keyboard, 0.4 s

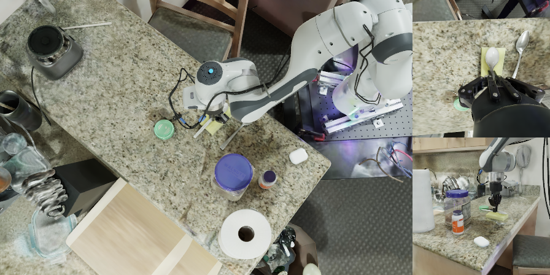R 23 1357 458, 4 100 -2, 74 -4 -67, 8. Camera 1401, 0 96 27, 100 0 0

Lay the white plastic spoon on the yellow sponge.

> d1 f5 s1 x8
